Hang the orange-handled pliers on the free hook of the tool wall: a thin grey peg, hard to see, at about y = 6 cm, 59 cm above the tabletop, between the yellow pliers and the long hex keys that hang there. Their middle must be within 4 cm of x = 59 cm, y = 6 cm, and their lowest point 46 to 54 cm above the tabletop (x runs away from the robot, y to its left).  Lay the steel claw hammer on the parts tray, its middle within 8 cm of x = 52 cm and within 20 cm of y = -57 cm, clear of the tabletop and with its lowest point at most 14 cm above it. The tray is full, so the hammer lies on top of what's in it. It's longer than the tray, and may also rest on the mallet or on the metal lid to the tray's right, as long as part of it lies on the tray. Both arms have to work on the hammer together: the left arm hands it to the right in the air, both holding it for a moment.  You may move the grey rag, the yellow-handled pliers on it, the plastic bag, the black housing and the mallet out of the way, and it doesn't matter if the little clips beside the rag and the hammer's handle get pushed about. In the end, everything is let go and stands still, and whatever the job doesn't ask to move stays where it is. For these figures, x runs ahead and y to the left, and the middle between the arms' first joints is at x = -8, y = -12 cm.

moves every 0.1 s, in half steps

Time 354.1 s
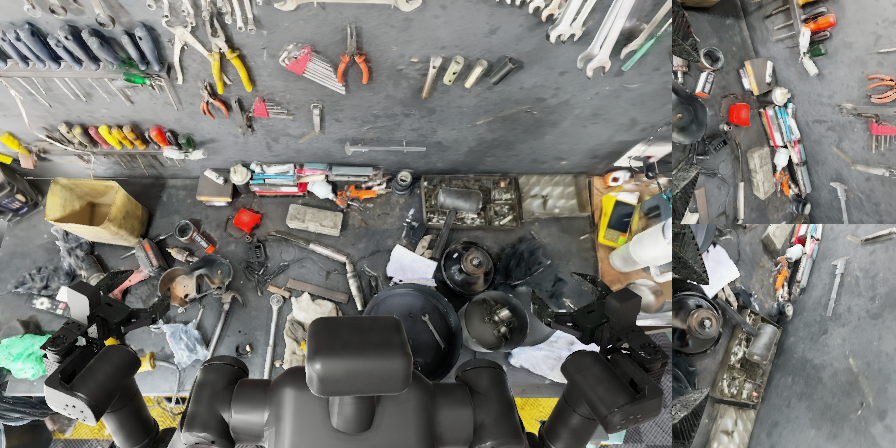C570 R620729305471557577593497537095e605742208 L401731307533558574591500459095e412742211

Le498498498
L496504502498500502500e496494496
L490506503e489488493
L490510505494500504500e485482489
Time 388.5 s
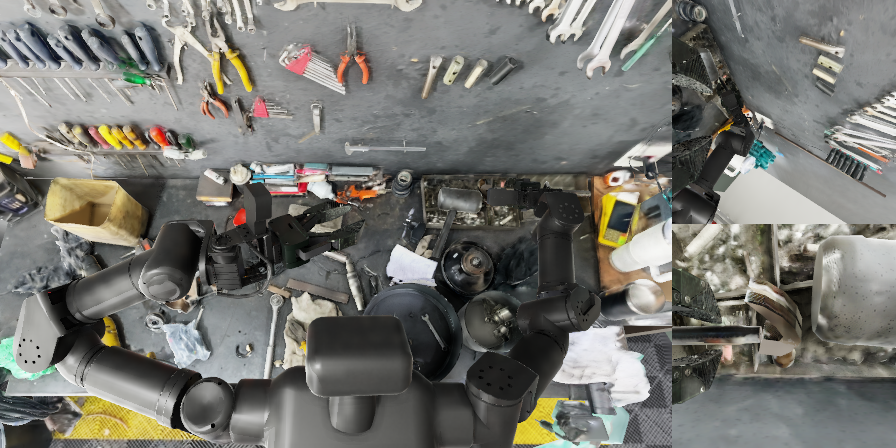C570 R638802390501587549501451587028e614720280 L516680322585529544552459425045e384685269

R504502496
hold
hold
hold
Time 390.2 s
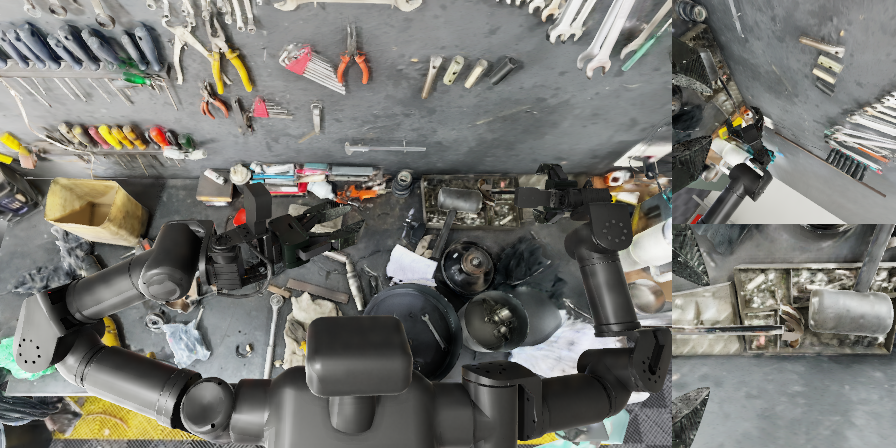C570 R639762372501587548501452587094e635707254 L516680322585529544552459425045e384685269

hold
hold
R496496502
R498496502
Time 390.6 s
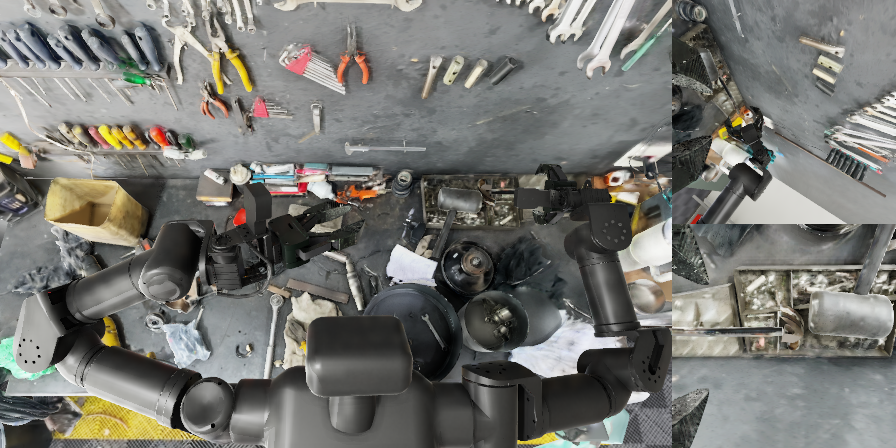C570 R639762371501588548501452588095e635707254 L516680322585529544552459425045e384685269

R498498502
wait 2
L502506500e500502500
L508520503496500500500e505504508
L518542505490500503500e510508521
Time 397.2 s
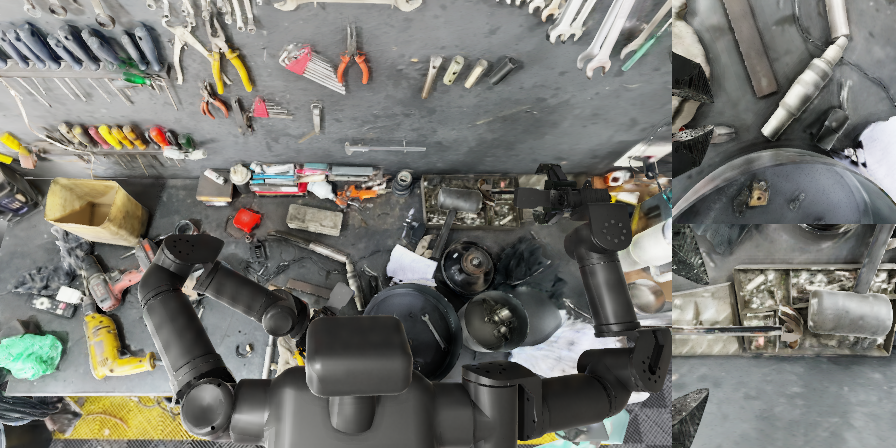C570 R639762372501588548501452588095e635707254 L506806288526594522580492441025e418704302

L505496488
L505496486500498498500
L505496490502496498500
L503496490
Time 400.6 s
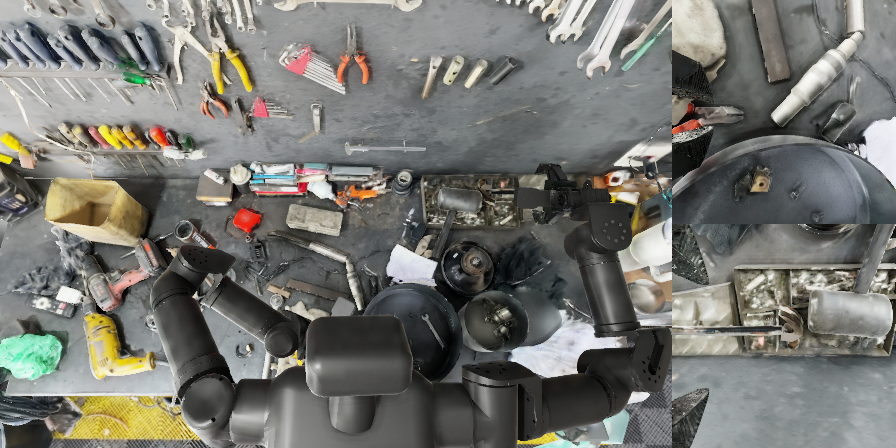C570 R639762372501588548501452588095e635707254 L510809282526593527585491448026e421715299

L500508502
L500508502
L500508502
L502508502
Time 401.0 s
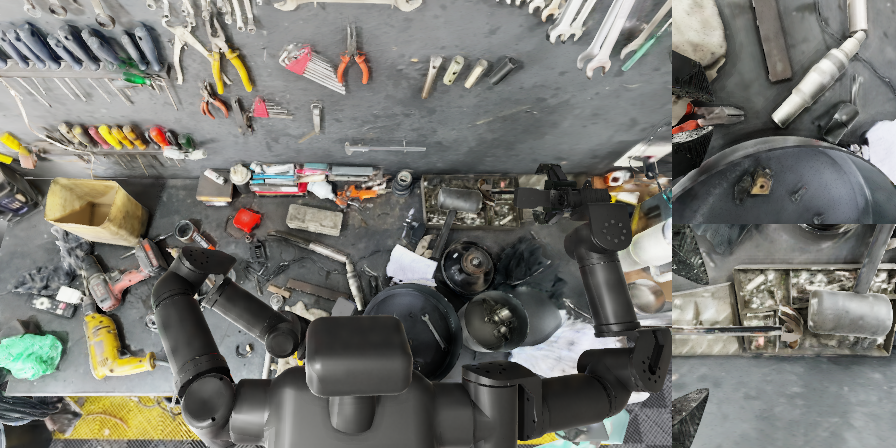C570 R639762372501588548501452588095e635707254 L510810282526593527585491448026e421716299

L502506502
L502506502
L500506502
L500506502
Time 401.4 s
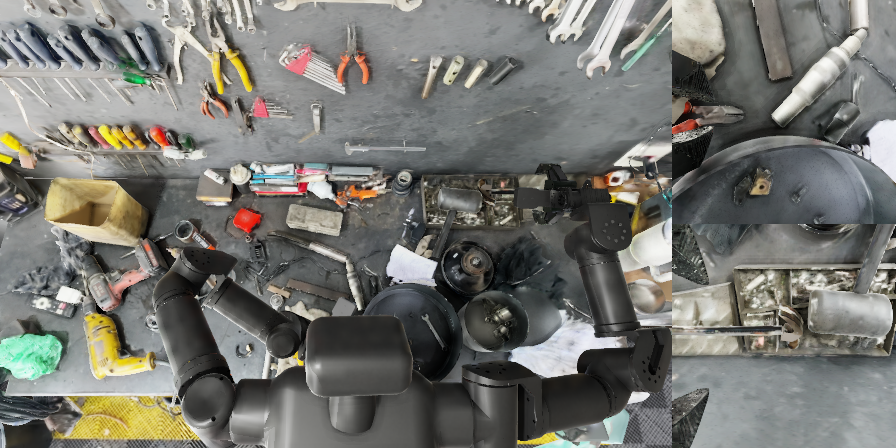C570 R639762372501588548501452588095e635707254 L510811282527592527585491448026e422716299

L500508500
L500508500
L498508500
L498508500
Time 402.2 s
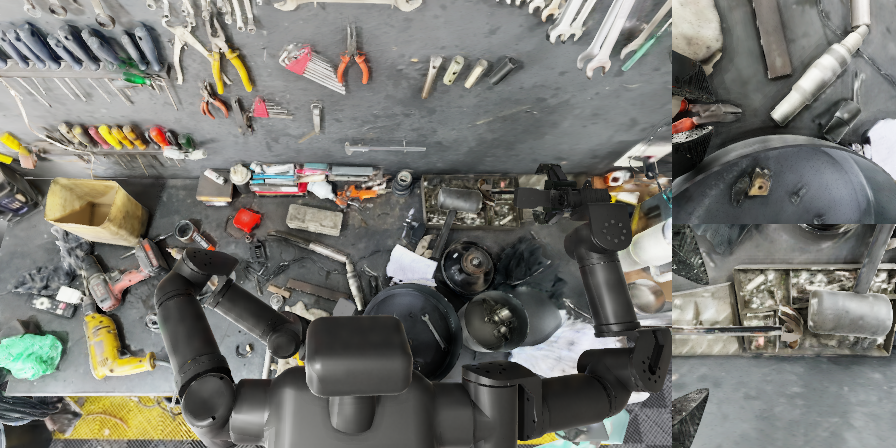C570 R639762372501588548501452588095e635707254 L511812282527592528585490448026e422717298

L494506498
L494504498
L496504498
L496504498
L496504500
L496504500
L496502500
hold
L498502500500500500474
L498502500500500500474
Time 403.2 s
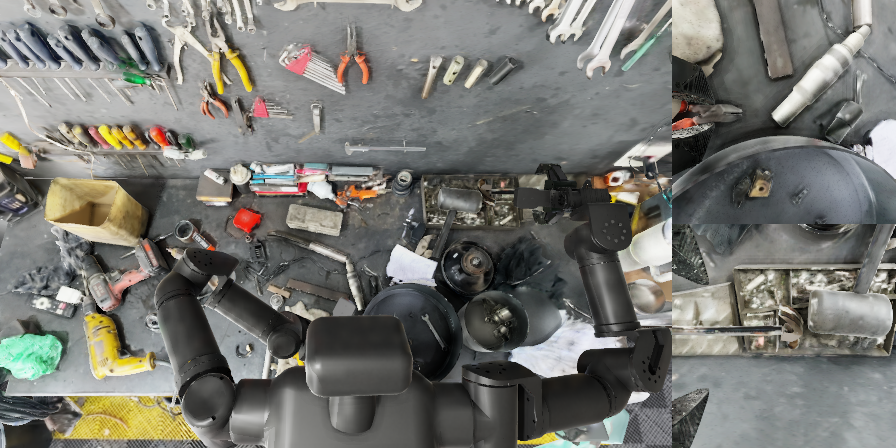C570 R639762372501588548501452588095e635707254 L510813282527592528585491448020e422717298

L498502500500500502481
L498502498500500502482
L498502498500500500482
hold
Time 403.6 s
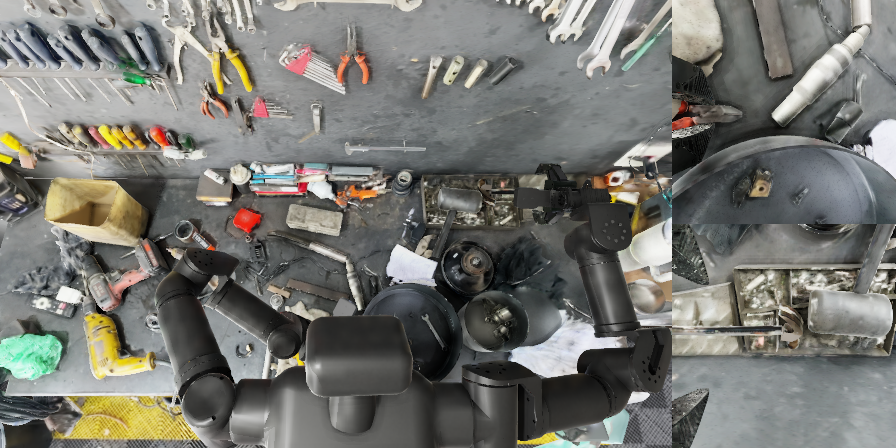C570 R639762372501588548501452588095e635707254 L511813282527592528585491448019e422717298

hold
hold
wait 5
L499498510502484500490
L499494520504470500490
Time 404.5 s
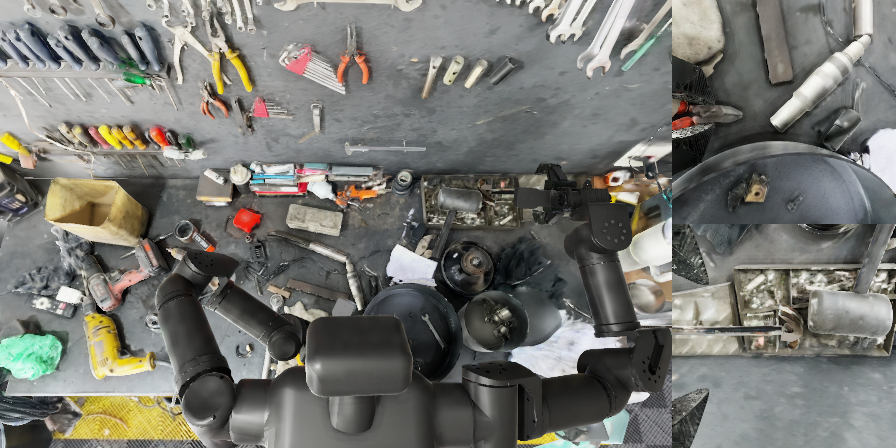C570 R639762372501588548501452588095e635707254 L510813283525592529587491452019e422718298

L504492526504464498490
L508488529506464496490
L510488531506470496490
L512488531504476496490
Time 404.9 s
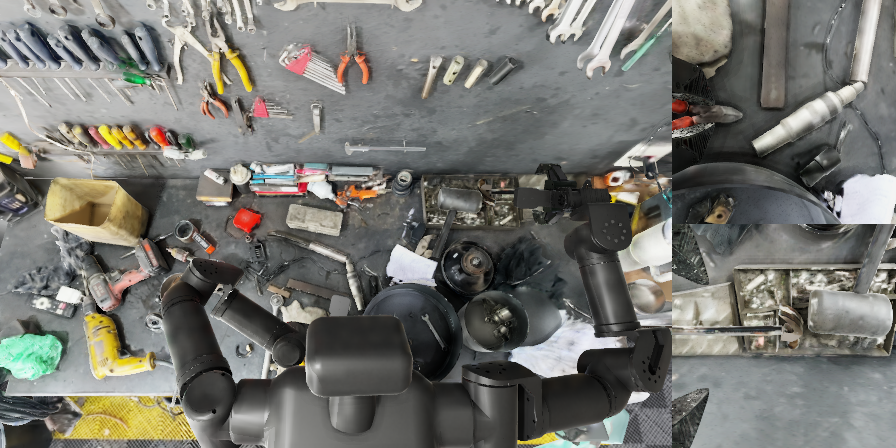C570 R639762372501588548501452588095e635707254 L509812288516591538597493476019e424725294

L512486533506478496490
L512486533506480496490
L514486533504484496490e521498511
L513484537506484496490e523494514
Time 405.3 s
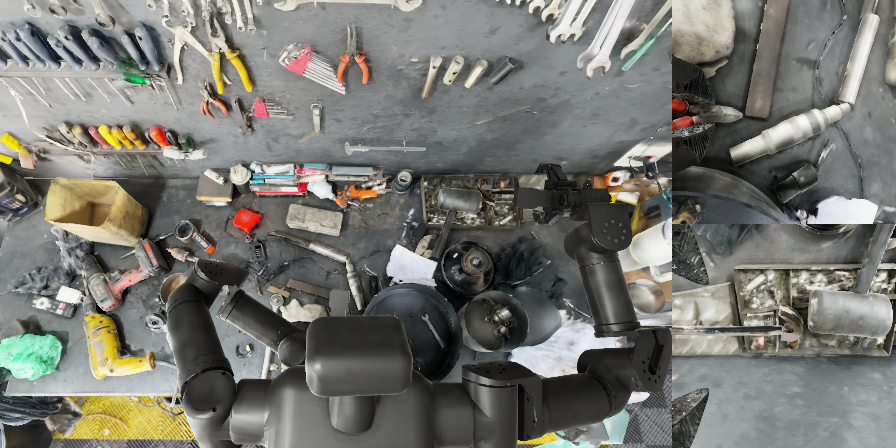C570 R639762372501588548501452588095e635707254 L509811294511591541599493490019e426727294

L513482537508486495490
L508486533506490498490
L511486535504490498490
L511484539504490496490
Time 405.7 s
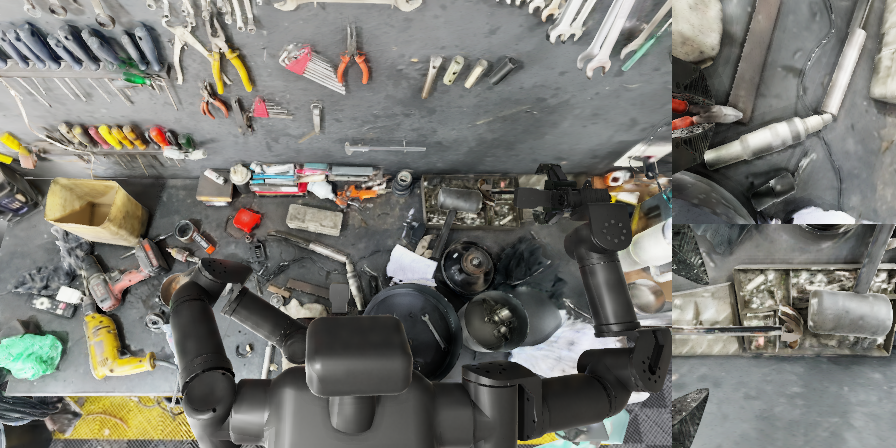C570 R639762372501588548501452588095e635707254 L509810299507590543600493497019e429727295

L511482541506490496490e513482517
L508482533506492496490e515480519
L508480531506496498490
L508478531
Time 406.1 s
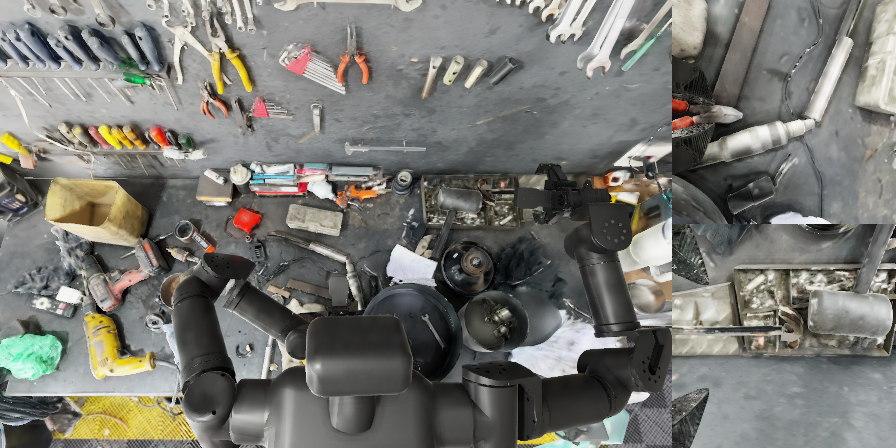C570 R639762372501588548501452588095e635707254 L509809304505589545600493502019e430724298

L511474537504496498490
L511472539506494496490
L508476533506494496490e513474519
L506444534506504498490e502442532
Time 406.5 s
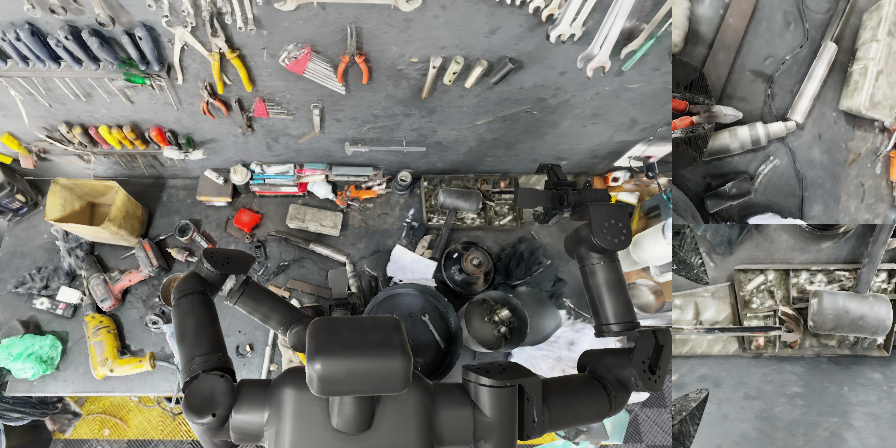C570 R639762372501588548501452588095e635707254 L509806308504589546600492506019e431721300

L509406537508516497490
L511384545508518495490
L511380545508518495490
L512418533508510495490e489426519
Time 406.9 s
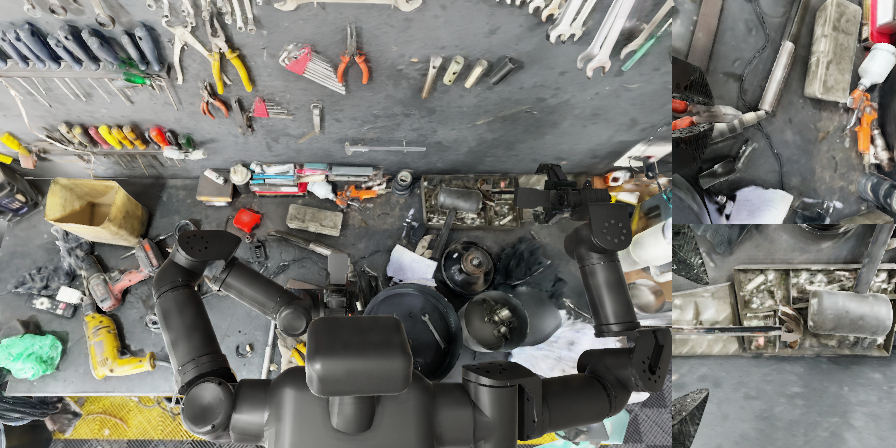C570 R639762372501588548501452588095e635707254 L509787314510588547600493493019e426705305

L511462519508502495490e505462512
L506488506
L506492504
L508490503
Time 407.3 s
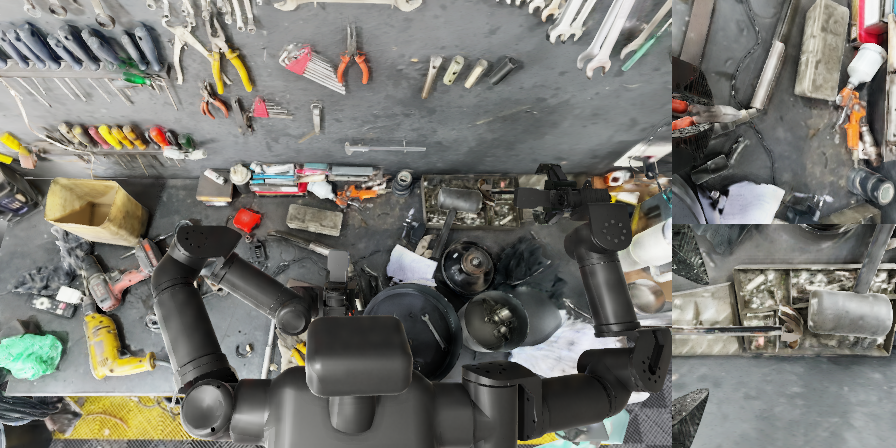C570 R639762372501588548501452588095e635707254 L509786315510587549599493493019e426701306

L508490503
L506492504
L504494504
L502496502
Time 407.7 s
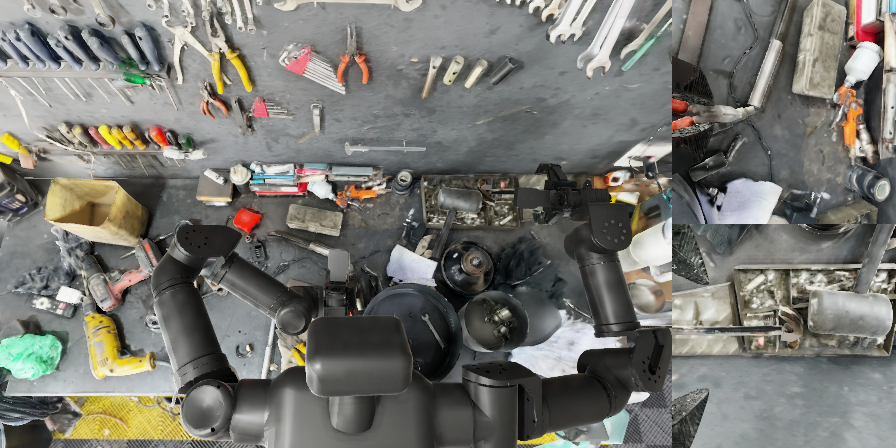C570 R639762372501588548501452588095e635707254 L510785316511586549599492492019e426701306

hold
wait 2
L507490514504500496490e494498498
L524464550513500489490e486496495
L537424600529500480490e473494490
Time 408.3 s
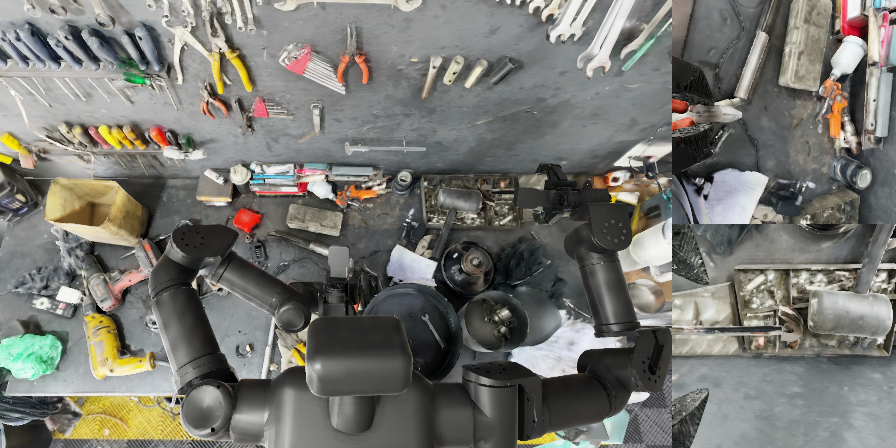C570 R639762372501588548501452588095e635707254 L514779323516582555599486491019e424700305

L539380648546498471490e461494485
L523340677558496470490e452492479
L494300695568492473490e446490474
L456266696577488480490e442488468
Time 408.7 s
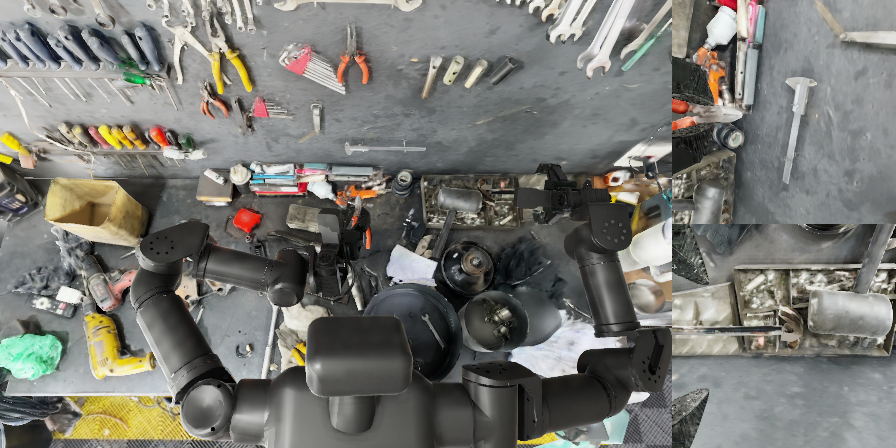C570 R639762372501588548501452588095e635707254 L517742359529545585595473482019e415698301

L415244683581484488490e439486462
L379236657582480498490e439484460
L353242625579474506490e443484458
L340260590571470513490e449484458
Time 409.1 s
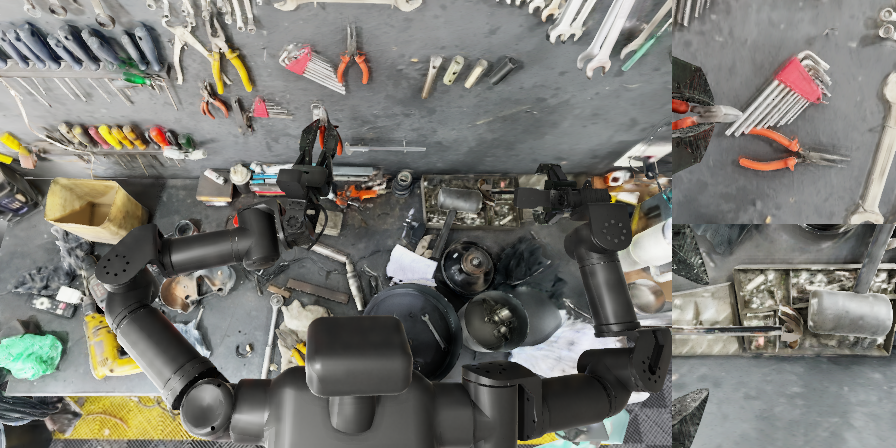C570 R639762372501588548501452588095e635707254 L493689388516489598597485482019e403695293

L344292558561470516490e455486459
L360328534549472516490e463488465
L391376518535476513490e474490472
L432428507519484509490e485494483
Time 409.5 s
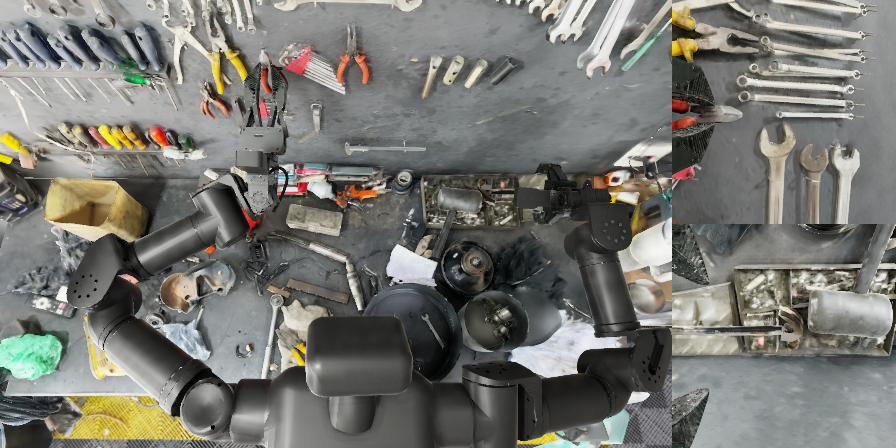C570 R639762372501588548501452588095e635707254 L469657394503459591600499497019e396693287

L472476504506494504490e493498492
L492496503
L496504502
L498504502
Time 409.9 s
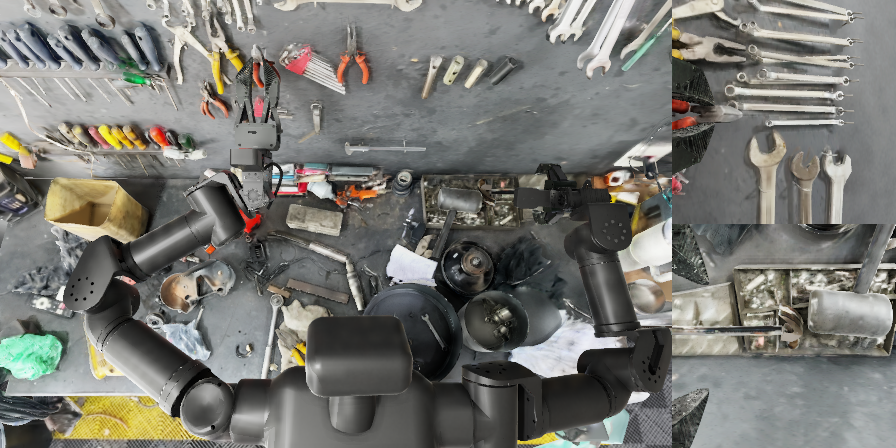C570 R639762372501588548501452588095e635707254 L467655394502458591600500498019e396693286

L498504502
hold
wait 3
L503500512
L504500522
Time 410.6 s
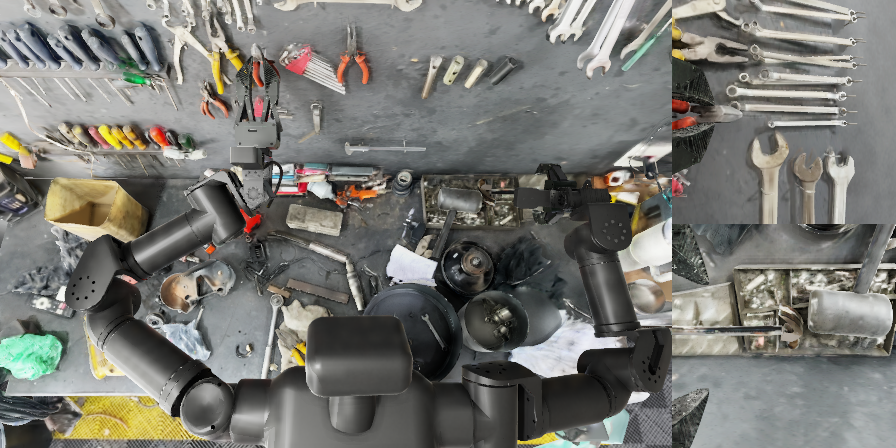C570 R639762372501588548501452588095e635707254 L467656395502458591600500498019e396693287

L504500526
L503498516
L503498514
L501498516
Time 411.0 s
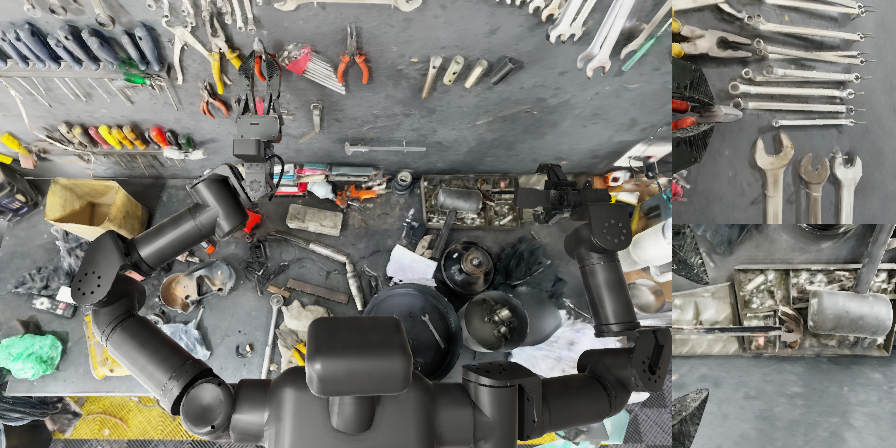C570 R639762372501588548501452588095e635707254 L467656399502458591600500498019e398693289

L499500518
L501500514
L503504510
L503508508498500500490
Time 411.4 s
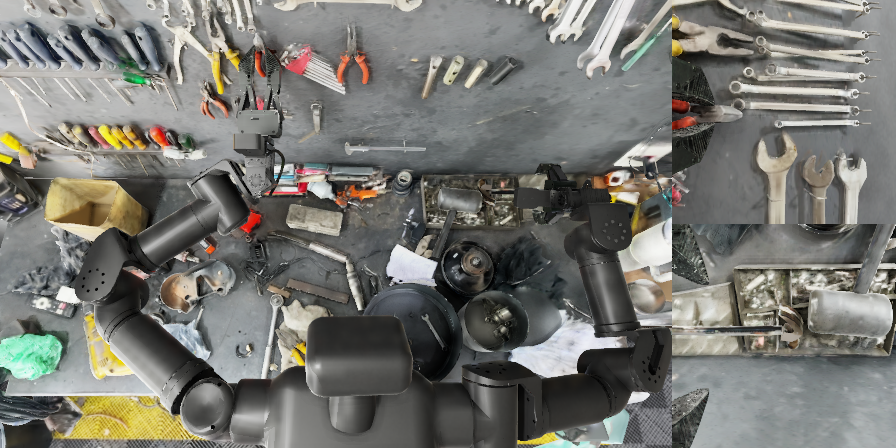C570 R639762372501588548501452588095e635707254 L467656402502458591600500498019e399694290

L501512508
L500512506
L502510504498500500490
L502506506496500500490
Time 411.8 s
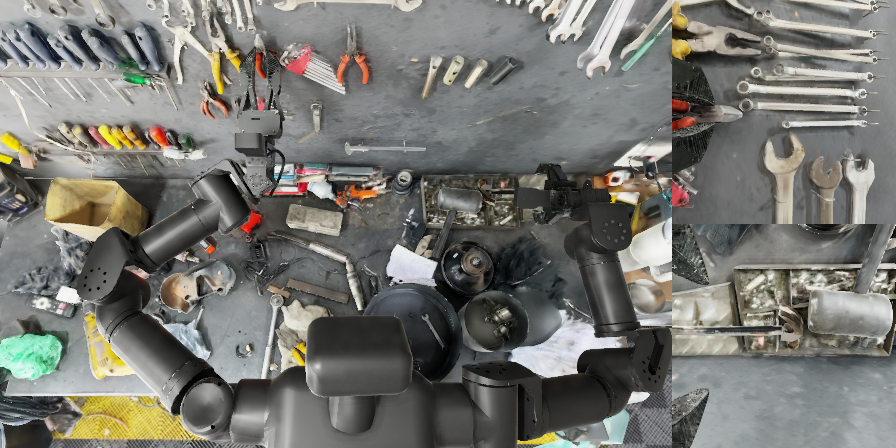C570 R639762372501588548501452588095e635707254 L467658403501459591600500498019e400694290

L502506506
L502502504496500500490
L502502504
L502500502
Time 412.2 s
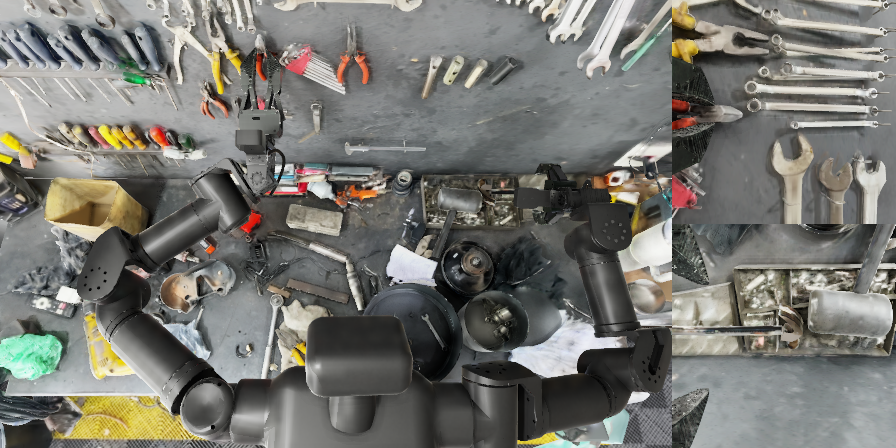C570 R639762372501588548501452588095e635707254 L467660404501462592600500499019e400694290

L502500502498502500490
L502502504
L502500502498500500490
L504498502
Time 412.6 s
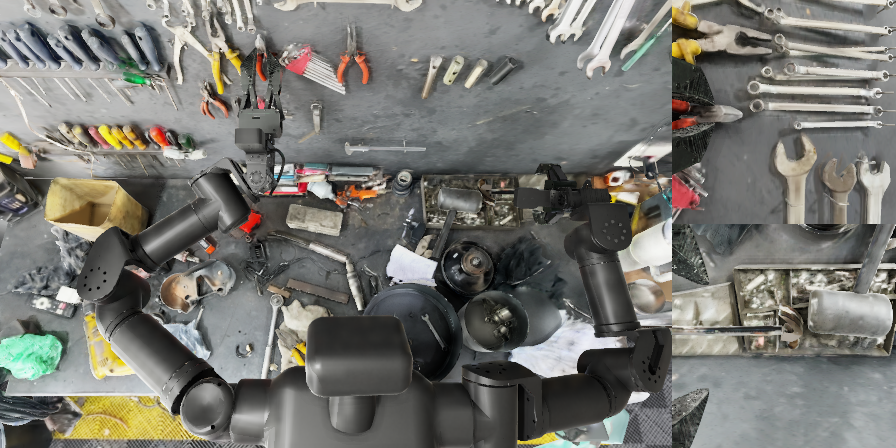C570 R639762372501588548501452588095e635707254 L467661405501463593600500499019e400694290

L502500502498500500490
L504502502496502500490
L504504502
L502504502496500500490
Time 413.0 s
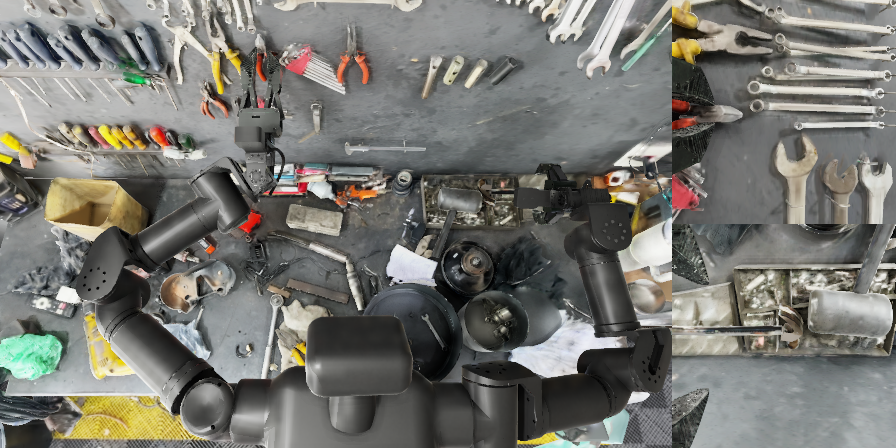C570 R639762372501588548501452588095e635707254 L467661405501464593600500499019e400693290

L502506504494500500490
L502508504494500500490
L504510504
L502510502
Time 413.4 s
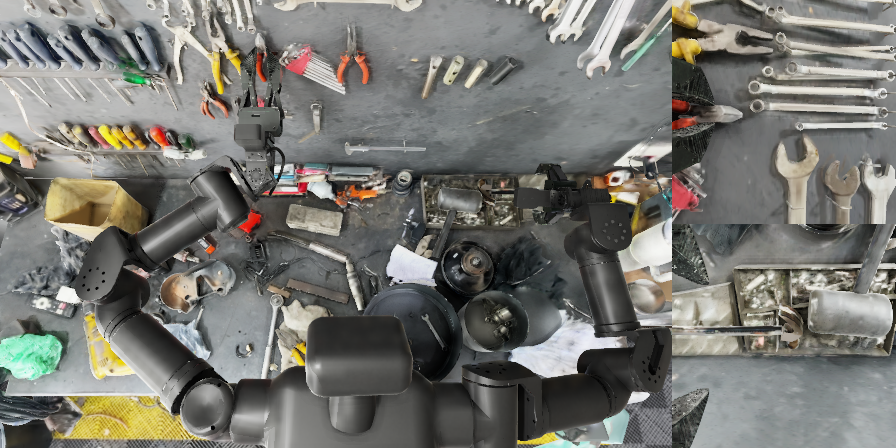C570 R639762372501588548501452588095e635707254 L467661405501466594600500499019e400693290

L504510502
L504510502
L504510502
L504510502
L504510502
L502510502
L502508502
L502508502
L502504502496500500514
L500500500496500500513
L500500498498500502511
L498490496
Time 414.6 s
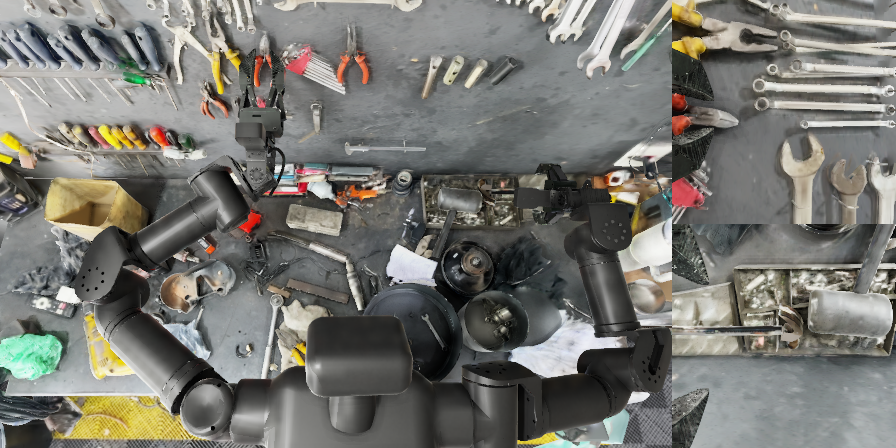C570 R639762372501588548501452588095e635707254 L467662406501468595600500499029e400693290

L498492498
L498494498
L498494498
L498494498
L498494500
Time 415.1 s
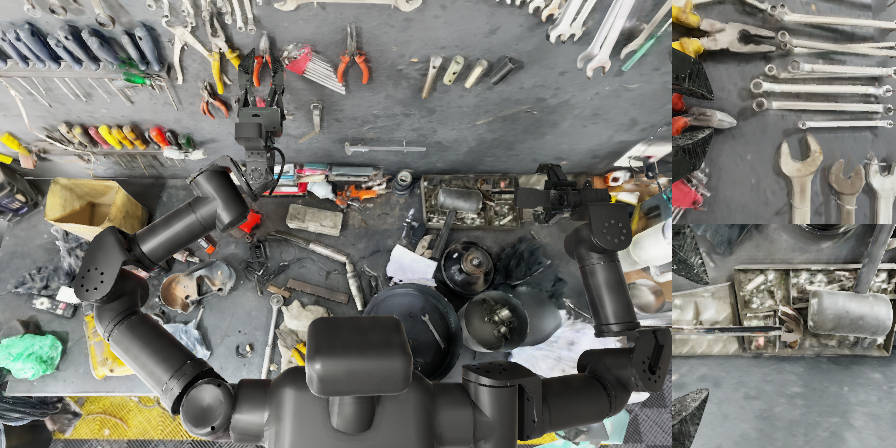C570 R639762372501588548501452588095e635707254 L467662405501468595600501499030e399692290

hold
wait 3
L499482482
L499466464
L500448450502502498508
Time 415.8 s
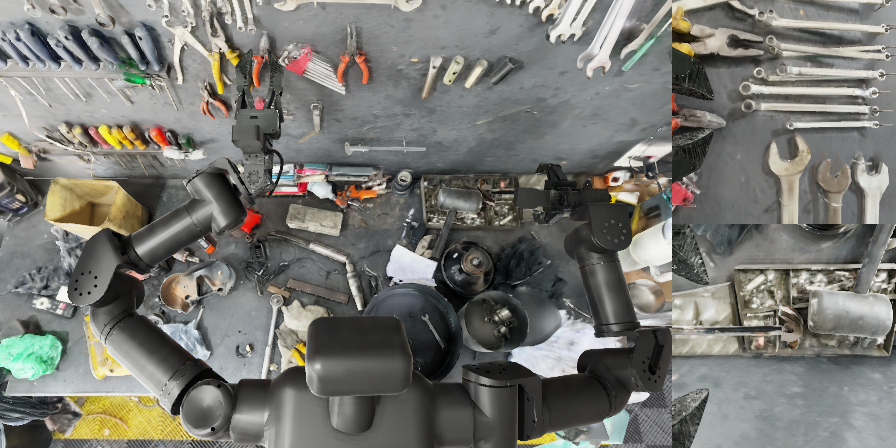C570 R639762372501588548501452588095e635707254 L467659402501468595600500499030e398691289

L502446446502502500508
L499436438502500500535
L501428432500500500531
L503418428502500500540
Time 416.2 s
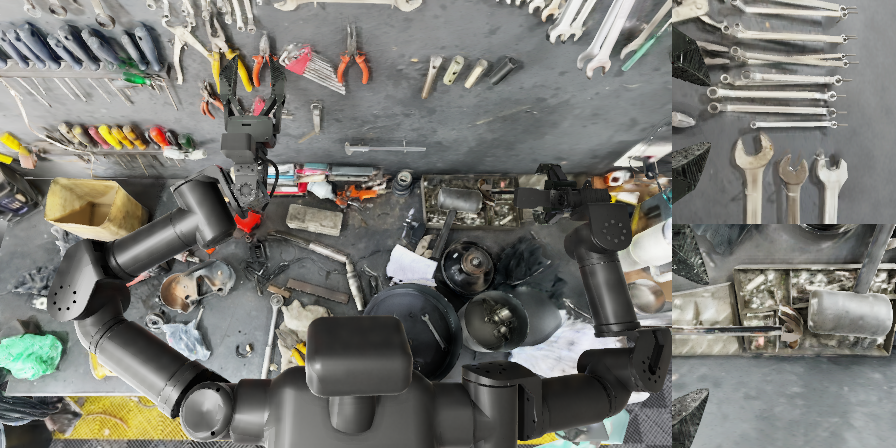C570 R639762372501588548501452588095e635707254 L467648391501469595600500499057e394685285

L503416428504502500538
L503448456504502500528
L501478482502500502516
L502502498498500502506
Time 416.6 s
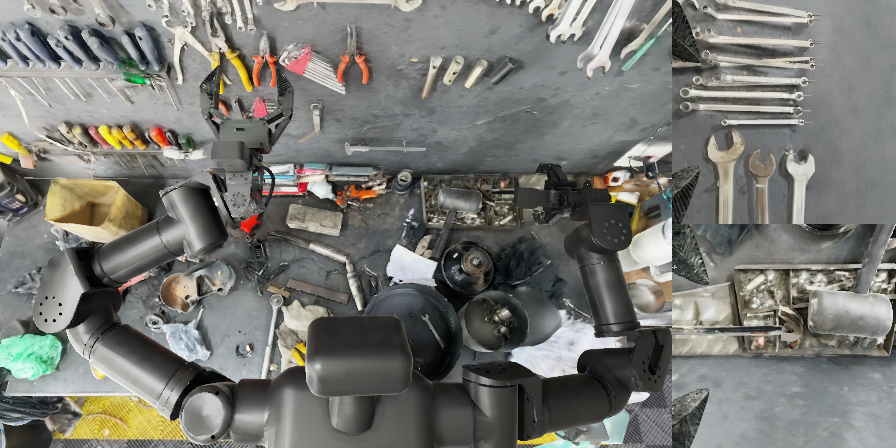C570 R639762372501588548501452588095e635707254 L467637382502468595600500498095e392681282

hold
hold
hold
hold
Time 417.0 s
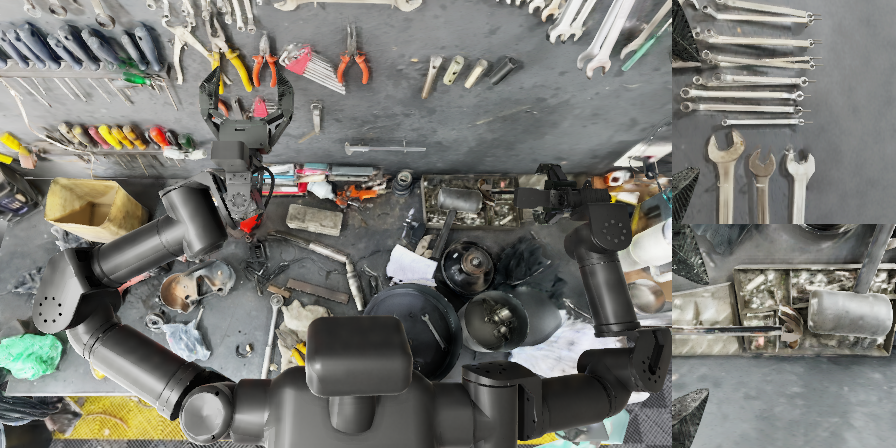C570 R639762372501588548501452588095e635707254 L467637382502468595600500498096e392681282

hold
hold
hold
hold
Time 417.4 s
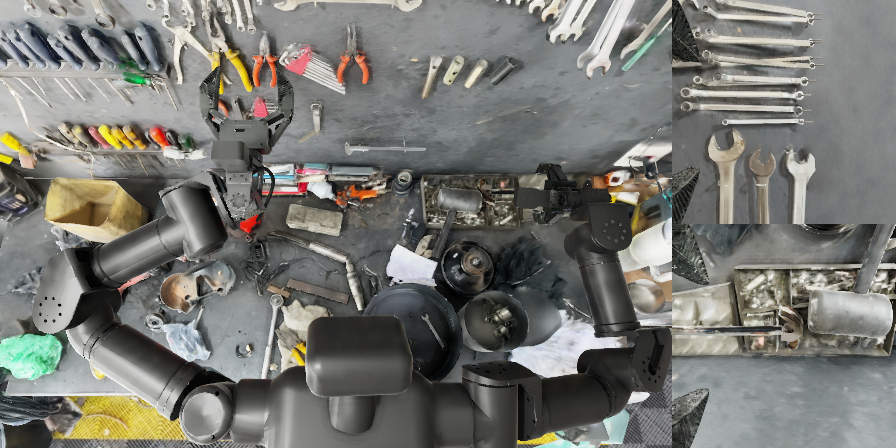C570 R639762372501588548501452588095e635707254 L467637382502468595600500498096e392681282

hold
hold
hold
hold
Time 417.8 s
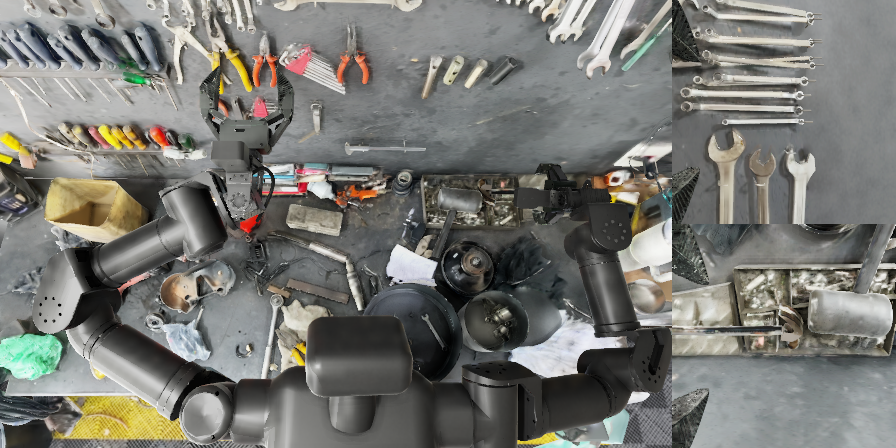C570 R639762372501588548501452588095e635707254 L467637382502468595600500498096e392681282

done
